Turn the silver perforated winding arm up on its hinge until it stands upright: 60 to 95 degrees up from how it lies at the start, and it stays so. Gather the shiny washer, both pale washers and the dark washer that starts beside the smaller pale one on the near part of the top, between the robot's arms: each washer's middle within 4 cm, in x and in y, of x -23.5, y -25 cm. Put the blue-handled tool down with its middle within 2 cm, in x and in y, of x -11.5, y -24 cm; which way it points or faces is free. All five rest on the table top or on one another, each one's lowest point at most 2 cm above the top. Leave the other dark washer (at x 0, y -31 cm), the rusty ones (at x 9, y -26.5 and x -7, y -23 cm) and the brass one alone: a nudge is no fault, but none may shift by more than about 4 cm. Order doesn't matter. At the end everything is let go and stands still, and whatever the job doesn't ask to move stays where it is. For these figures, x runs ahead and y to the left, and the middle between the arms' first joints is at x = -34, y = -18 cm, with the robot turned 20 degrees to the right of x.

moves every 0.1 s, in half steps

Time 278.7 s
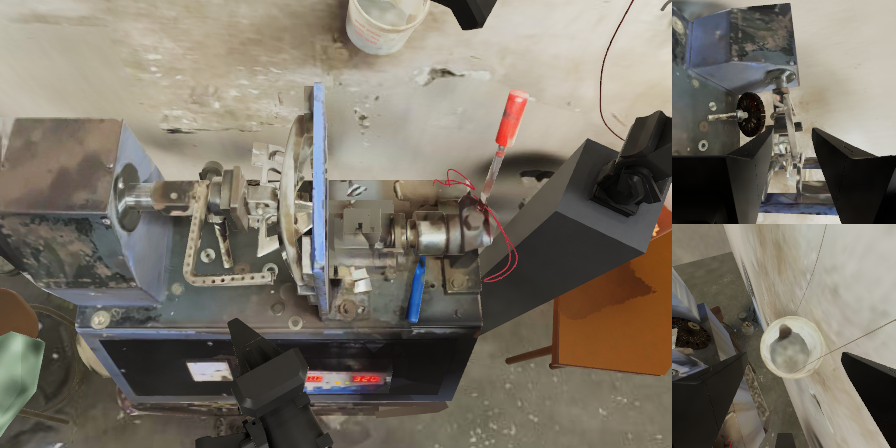C571 R531619370433565536548500588086 L477634270450512586506402517035

L490510564527508481500
L481506559513504492500
L477502553506500496500
L478502541
L481500532
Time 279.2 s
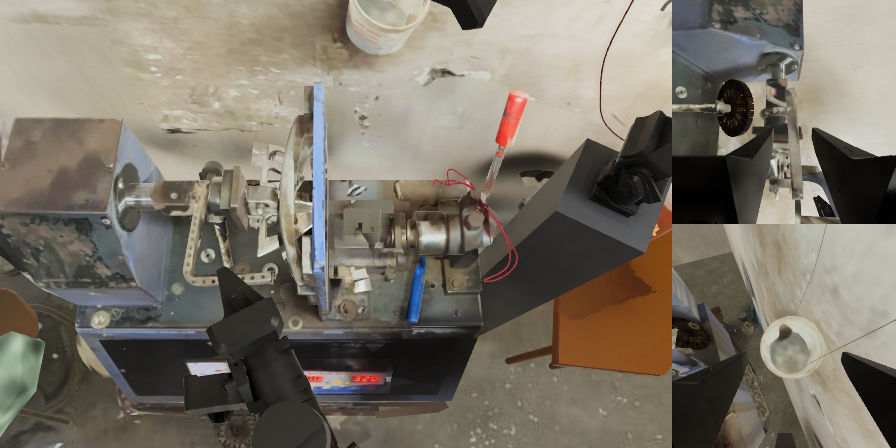C571 R531619370433565536548500588086 L473636283453508588500400509035

L489498515
L494498504
hold
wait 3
L501486504
L501478509498502499500
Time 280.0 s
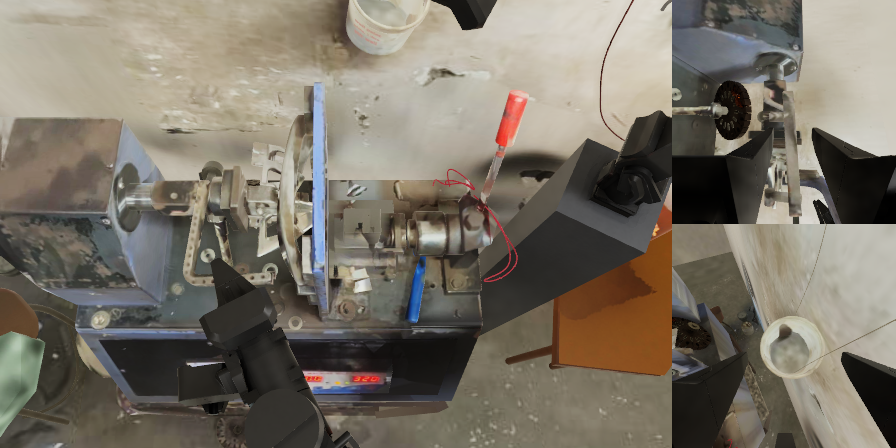C571 R531619370433565536548500588086 L472635285453508588500400509035

L501462517488504498500
L503452524479504500500
L503448530473504500500
L503438537474506502500
L503436543476508503500
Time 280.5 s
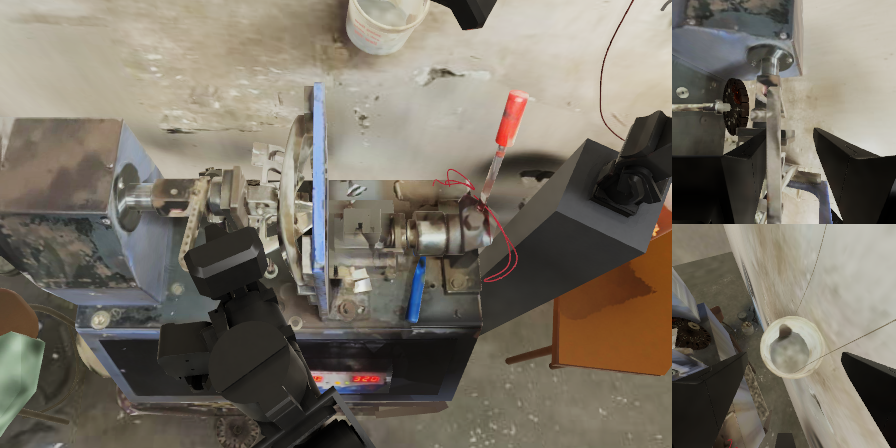C571 R531619370433565536548500588086 L471628292456530585496405532038

L504440545477508501500
L504450552477508501500
L504456554475508500500
L505466558475508498500
L505472558476508497500
